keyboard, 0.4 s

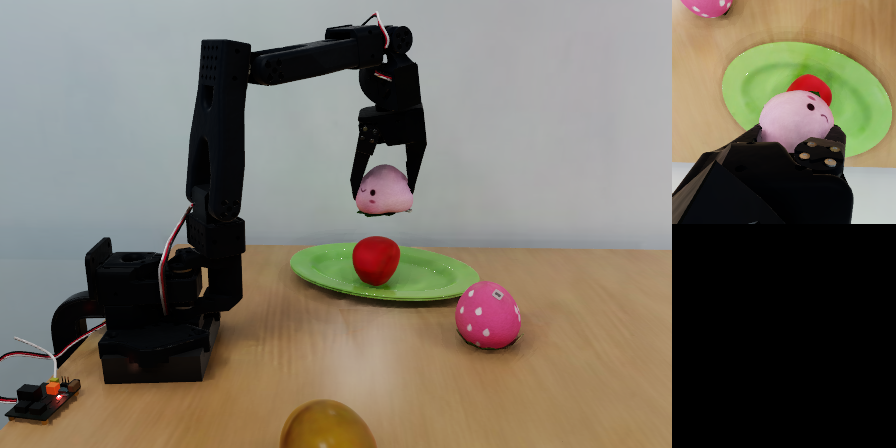R 61 140 580, 17 98 13, -98 15 14, 47. Camera 257, 0 30 96, 100 0 0

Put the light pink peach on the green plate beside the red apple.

> a35 f39 w43 q15 x4
